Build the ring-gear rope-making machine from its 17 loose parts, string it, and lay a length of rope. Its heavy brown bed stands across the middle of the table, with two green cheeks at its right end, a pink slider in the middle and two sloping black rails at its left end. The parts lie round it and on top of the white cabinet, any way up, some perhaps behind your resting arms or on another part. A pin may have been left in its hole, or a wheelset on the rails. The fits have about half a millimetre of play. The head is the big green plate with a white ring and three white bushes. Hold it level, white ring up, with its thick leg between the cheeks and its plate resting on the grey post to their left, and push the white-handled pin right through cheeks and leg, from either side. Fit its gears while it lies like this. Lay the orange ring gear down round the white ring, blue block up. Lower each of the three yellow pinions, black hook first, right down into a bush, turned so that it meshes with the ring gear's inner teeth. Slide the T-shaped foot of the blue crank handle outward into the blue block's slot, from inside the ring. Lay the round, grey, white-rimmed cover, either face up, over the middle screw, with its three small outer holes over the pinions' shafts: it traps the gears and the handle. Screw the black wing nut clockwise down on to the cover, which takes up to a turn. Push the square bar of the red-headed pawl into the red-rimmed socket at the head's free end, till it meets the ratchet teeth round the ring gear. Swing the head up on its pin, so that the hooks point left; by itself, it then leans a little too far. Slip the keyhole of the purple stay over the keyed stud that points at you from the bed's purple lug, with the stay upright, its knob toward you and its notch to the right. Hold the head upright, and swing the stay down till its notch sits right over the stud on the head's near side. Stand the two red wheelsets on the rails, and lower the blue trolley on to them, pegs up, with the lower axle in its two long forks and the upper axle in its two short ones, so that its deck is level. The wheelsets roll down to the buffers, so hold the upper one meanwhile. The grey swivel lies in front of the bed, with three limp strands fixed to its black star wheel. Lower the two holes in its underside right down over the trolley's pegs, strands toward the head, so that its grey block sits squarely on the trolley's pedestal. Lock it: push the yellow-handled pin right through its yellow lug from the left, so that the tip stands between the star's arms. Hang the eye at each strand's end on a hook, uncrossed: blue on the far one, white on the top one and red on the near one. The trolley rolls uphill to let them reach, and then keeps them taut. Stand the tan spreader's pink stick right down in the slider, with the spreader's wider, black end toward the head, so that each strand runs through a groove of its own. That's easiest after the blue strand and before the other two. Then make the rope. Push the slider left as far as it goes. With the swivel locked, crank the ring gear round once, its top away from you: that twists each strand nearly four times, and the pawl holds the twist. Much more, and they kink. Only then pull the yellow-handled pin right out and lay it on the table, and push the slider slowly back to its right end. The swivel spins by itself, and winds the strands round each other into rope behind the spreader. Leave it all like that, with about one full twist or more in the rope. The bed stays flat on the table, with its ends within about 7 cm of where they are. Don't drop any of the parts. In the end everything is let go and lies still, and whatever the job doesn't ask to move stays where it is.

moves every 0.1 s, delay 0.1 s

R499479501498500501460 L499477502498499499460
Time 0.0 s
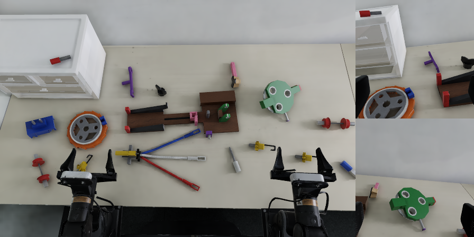C569 R579694302506510599599491495099 L427698301497518598599512501099

R499458503496500502460 L498455503496499498460
R499457506490500503460 L497454506489497496460
R500468508484501503465 L495467507483496495466
R501490508479501504478 L494491507478495495478
R502504507477502504492 L495504506477496495492
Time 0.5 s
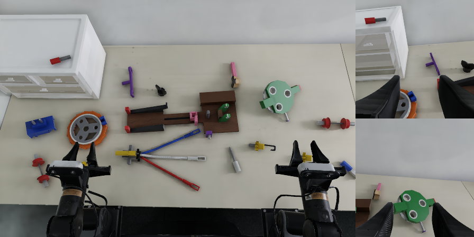C569 R579682303505522597600492496034 L426685302495530595599510502034

R502512505478502504500 L495512505477496494500
R503514503478502504500 L495514503477495494500
R503515502478503504500 L495515501477495494500
R503516500478503504500 L495516500477494494500
R503517499478503504500 L495517498477494495500
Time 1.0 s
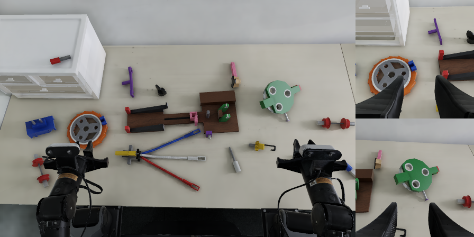C569 R579687304506551586600497496030 L424690303493559580600504506030

R503517497478503503500 L493516497477494495500
R503516496478503502500 L494515496477494495500
R504514495479503502500 L495514495477494495500
R503509497486502501500 L498509497484496496500
R502507497487501501500 L498507496486496497500
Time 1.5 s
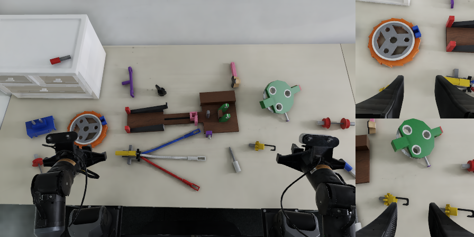C569 R580694302505575566600500492030 L421696301492582557599501513030

R503507497487502501500 L497506496487496497500
R503507496486502501500 L497507496486496497500
R503504498491502500500 L497505498490497498500
R504504497491502500500 L498502499494498499500
R504504496489502500500 L499500500498498499500
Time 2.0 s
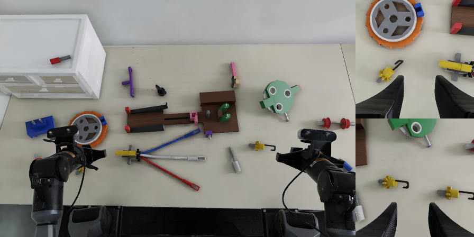C569 R580697301505585553599501490030 L421698300493590543599501516030

R503505495487502500500
R503503497490502500500
R503501499494502500500
R503500501
R502499501
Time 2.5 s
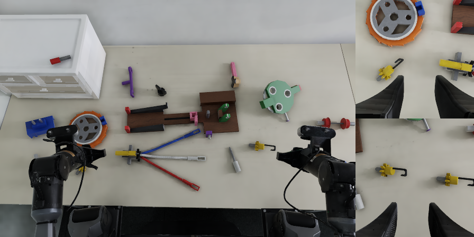C569 R580698299505590542599501488030 L421698300493591542599500517030

R502499501
R502499502
R502499502
R502499501
hold
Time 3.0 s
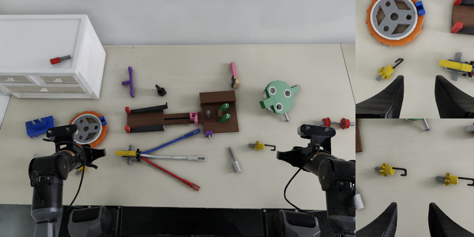C569 R581698299505591542599500488030 L421698300493591542599500517030

hold
hold
hold
R506503507498495494521
R511506514496490488521
R514507519495485484511
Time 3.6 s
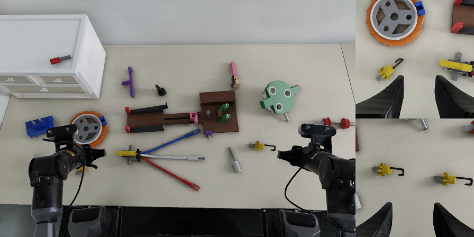C569 R582699300507592540599497488045 L421698300493591542599500517030

R514506524496482482500
R512506526496481483500
R510506526496481483500
R507506527497480483500
R506506527497480484500
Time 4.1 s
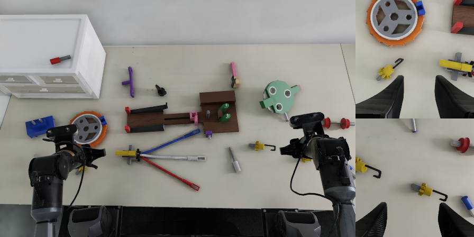C569 R588703308521592533596475511051 L421698300493591542599500517030

R504506528497480484500
R503505528496479485500
R500505528496479485500
R499506528496479485500
R496507528496478486500
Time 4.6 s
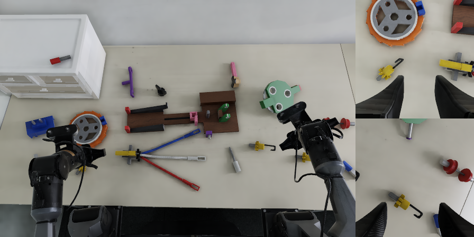C569 R591707318532590531582458538051 L421698300493591542599500517030

R495508528496478486500
R493508528496478486500
R492508528497478487500
R490509528497478487500
R488509528496477487500
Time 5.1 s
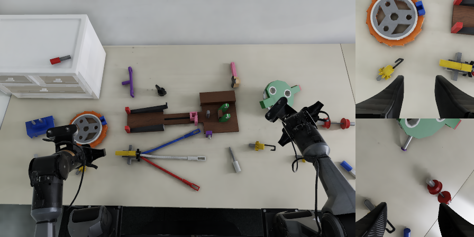C569 R590711328539585534559448562051 L421698300493591542599500517030

R485510527496477487500
R484511526496477488500
R483512525495477488500
R482512525495477488500
R480513524495477488500
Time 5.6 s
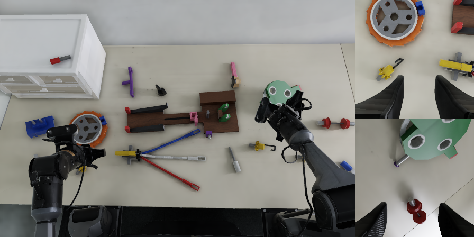C569 R587716338543581539529446579051 L421698300493591542599500517030

R478513523496477489500
R476515522495476489500
R475515521495476490500
R476515518495477490500
R478513515496480492500
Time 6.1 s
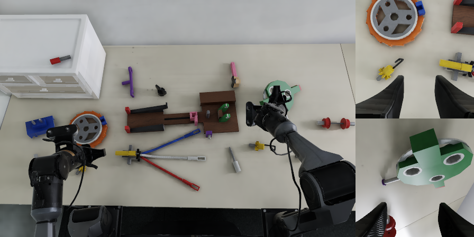C569 R580723346543578546495452587051 L421698300493591542599500517030

R480511512497483493500
R485506508498489496500
R487505506499491497500
R488505505499492497500
R487506505499491497500
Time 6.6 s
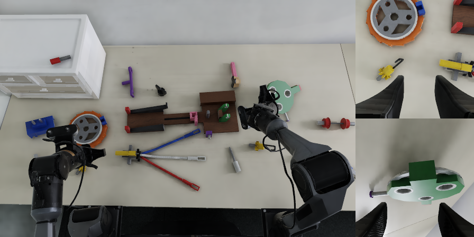C569 R575727350541577549476457587051 L421698300493591542599500517030

R487505505498491497500
R487505505498492498500
R487504504499492498500
R488504504499492498500
R490503503499494499500
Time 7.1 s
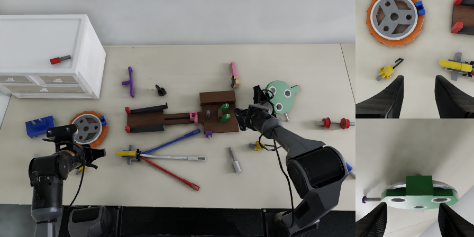C569 R572729352540576551467460585051 L421698300493591542599500517030

R493502501500496500500
R494500500500497500500
R494499500
R494500499
R494500499
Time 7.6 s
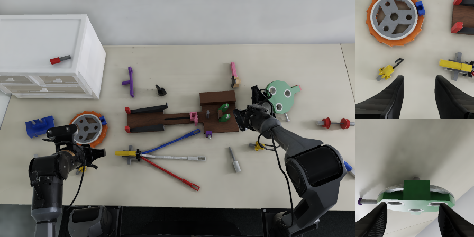C569 R571730353539576552464461585051 L421698300493591542599500517030

R496500499
R498500499
hold
hold
hold
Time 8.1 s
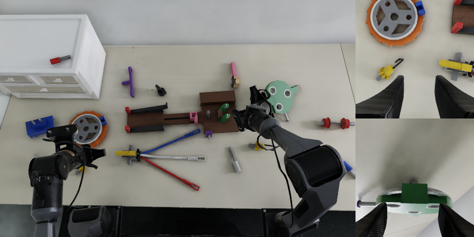C569 R570730353538576552463460584051 L421698300493591542599500517030

R503505504
R505509508
R507512511499500501500
R507509509
R507507509
R506506509
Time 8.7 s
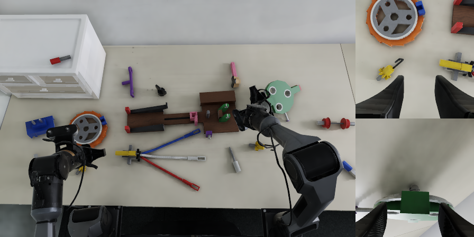C569 R570733355537577552462462584051 L421698300493591542599500517030

R506507509
R506507509
R506505507
R506505507
R506505508
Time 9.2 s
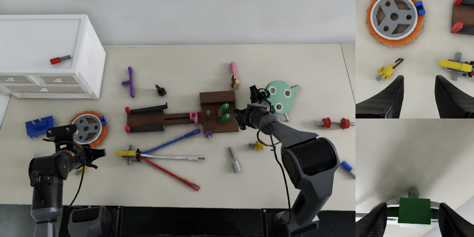C569 R571736357537577552461462584051 L421698300493591542599500517030

R506504507
R505502506
R504501504
R503500504
R503500504
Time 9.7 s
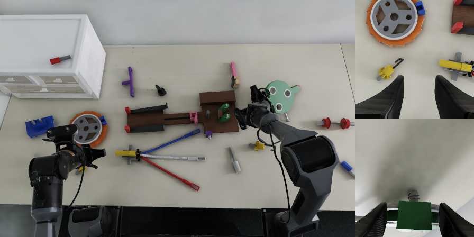C569 R572737358536577552461462584051 L421698300493591542599500517030

R503500503
R503500502
R502500501
hold
hold
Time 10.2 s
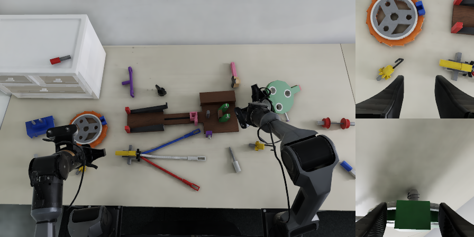C569 R573737358537577552463461584051 L421698300493591542599500517030

R500500500500500500460
R500500500500500500460
R500500500500500500463
R500500500500500500470
R500500500500500500470
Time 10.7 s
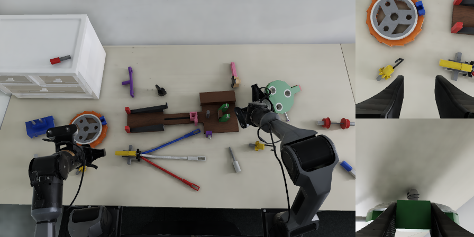C569 R573737359537577552463461584030 L421698300493591542599500517030

R500500500500500500470
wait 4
R500494500
R500488499
R500478498
R500468496
R500457495
R502449496
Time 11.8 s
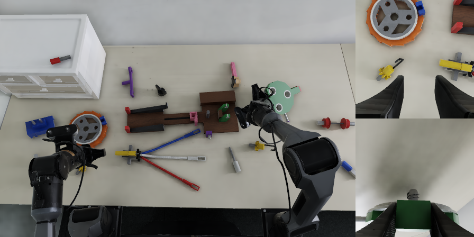C569 R572734357536579550463462585030 L421698300493591542599500517030

R502459498503500498490
R501472500
R500483501
R499486501
R499485502
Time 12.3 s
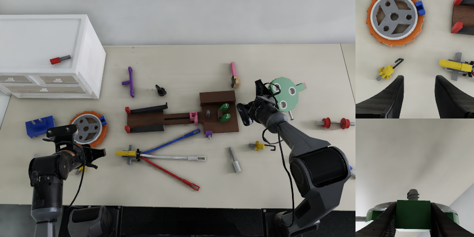C569 R573726356537578550464462585030 L421698300493591542599500517030

R499485502
R499487502
R499492502
R499496501
hold
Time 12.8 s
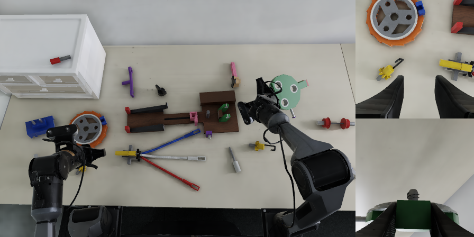C569 R573723356537577552464461585030 L421698300493591542599500517030

hold
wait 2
R489492496500503508490 L493498509503504506516
R478484492501505515490 L487497519507509512516
R468478489502506521490 L483495526510512516508
R463477488502505523490 L483494528511514518500
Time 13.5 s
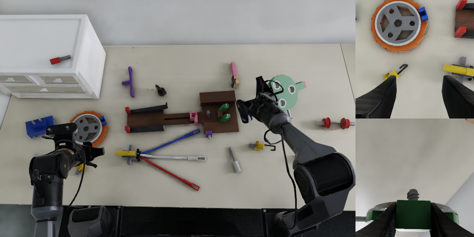C569 R570719355532580551470457585030 L418698303489588545599506514045

R474485492501503516490 L489497519508510513500
R473485493500502516490 L492496517507510513500
R471482492501502518490 L493496518508511513500
R474484494501501516490 L495497516506510511500
R470481493502500517490 L496495517507511512500
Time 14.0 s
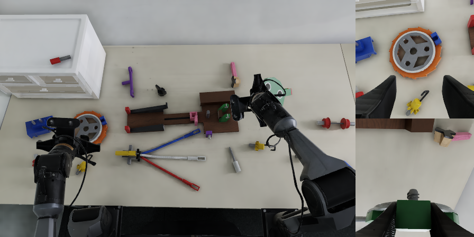C569 R559712351515585550487451586030 L413695311480579557597524501045

R466479493501499518490 L496494518507512514500
R470482494501499516490 L497495516506510512500
R466480493501499518490 L499494517506511512500
R464480491501498519490 L500494517507512513500
R467482492501498517490 L501495515506511512500
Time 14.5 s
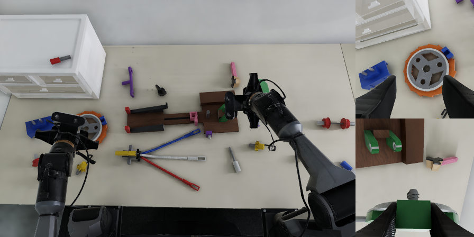C569 R547705346497587549498451587030 L411693317476571566591539491045

R465480492501498518490 L503494515506512512500
R462479491500497519490 L504493516507513513500
R466481492500498517490 L505494514506512511500
R463480491500497518490 L506493514506512512500
R462479489499497520490 L508493515506513513500
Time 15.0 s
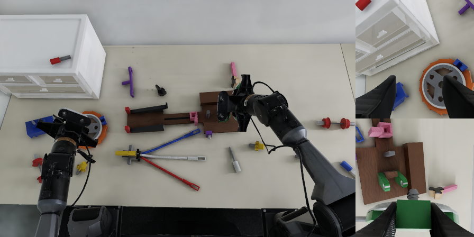C569 R535698341477586546506454588030 L411690323476561575582555482045

R466480492500497518490 L507494513506512511500
R464479490499497519490 L510494513506513512500
R462478489498497520490 L511493513507513512500
R467480491499497518490 L510494511506511510500
R465478489498497519490 L513493511506512511500
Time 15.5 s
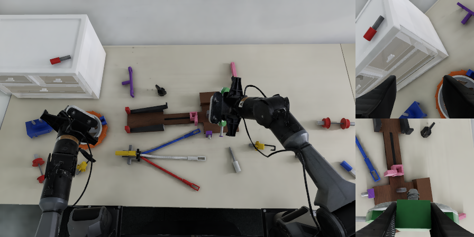C569 R522693334457581540510460591030 L414687328479551583568569475045

R463477488497497520490 L515493511506514512500
R468480491497498517490 L514495510505512511500
R467478490497498518490 L516495509506513511500
R465475489496498520490 L519495509507514512500
R471478492497498518490 L517496507506513510500
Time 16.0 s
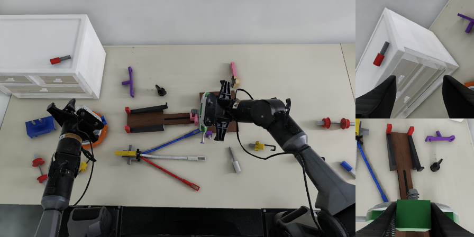C569 R510687328439572532511468594030 L417685332485542589552580471045

R470475490496498519490 L520495507506514510500
R469472489495498521490 L522495507506515511500
R474476492496500518490 L519496505505513509500
R473472491495500519490 L522497504506514510500
R473469490494499521490 L525497503506516511500
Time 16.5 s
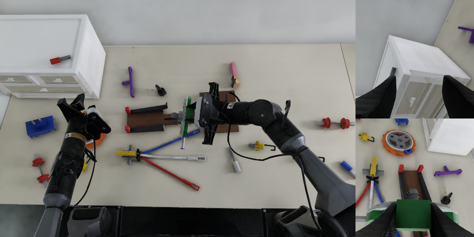C569 R498679322423559524512477597030 L424683335495534594534589470045

R478474493495500518490 L522498502505513509500
R486482498496501512490 L525498501506515510500
R494491502498503507490 L528498500507517510500
R497495504498503504490 L533498498508520512500
R498495504498503504490 L535498497508521513500
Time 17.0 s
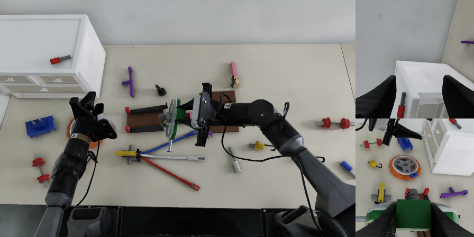C569 R493673319415548520512482598030 L432681336509526596515595472045

R498495504498503504490 L536499494508521513500
R498496505498503504490 L536500492508521512500
R498497505499503503490 L538501489509521511500
R499498504499503502490 L539502487509522511500
R500500504 L539503484509522510500
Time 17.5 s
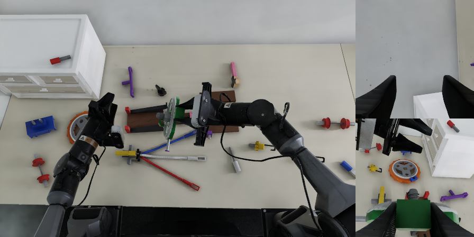C569 R492671320414546520514483598030 L445680334532519593491598483045

R500501502 L539503481509522509500
L539504478509523509500
L539504476509523508500
L536504474509522507500
L531504475508520506500
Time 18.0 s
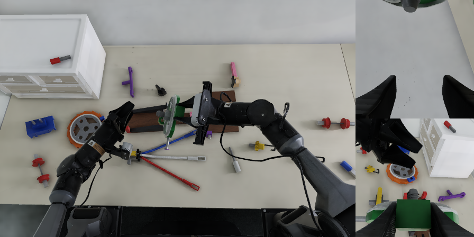C569 R492671320414545522515483597030 L459681328556514582474597501045

L526504477506517504500
L517503484503511502500
L514503486502509501500
L512503487502508501500
L513503486502508501500
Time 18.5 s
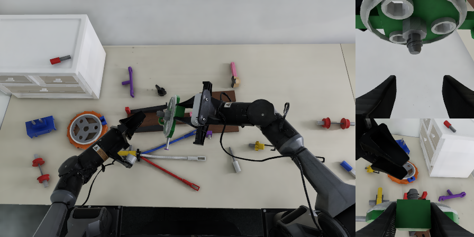C569 R492671320414545522516483597030 L467681321568512572470595513045

L512503487502508500500
L511504488502507500500
L510503488502507500500
L509503489502506500500
L509502489501506500500
